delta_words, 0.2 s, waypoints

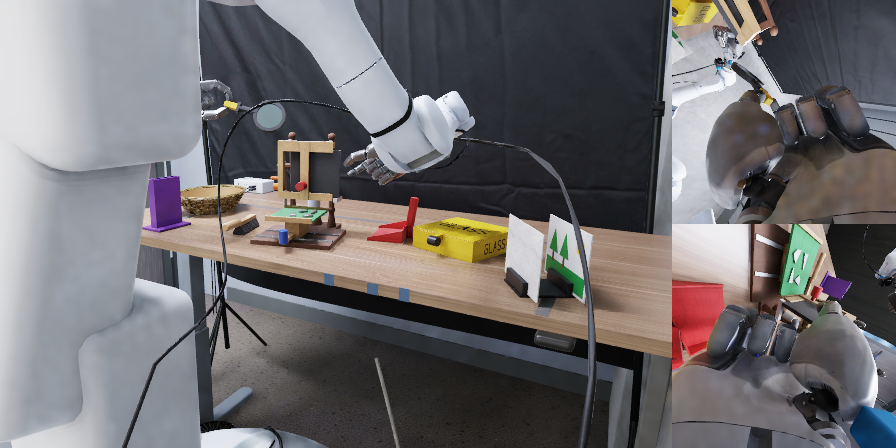R 35 159 1236, -90 43 -10, -19 -58 -79, 41, tips -49 -140 237, -46 -189 236, -20 -146 137, 1 -147 132, 19 -153 122. L -260 7 1257, 95 30 9, 24 -89 39, 12, tips -30 159 229, -30 179 230, -8 146 136, 12 148 131, 31 154 121. Camera 336, 0 23 97, 100 -1 0

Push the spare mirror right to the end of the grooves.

R left 8 down 3 near 1 tipnear 3 cw 1 tipleft 1 open 3t500500500i500500500 L tipaway 0 close 12t500500500i500500500m500500500
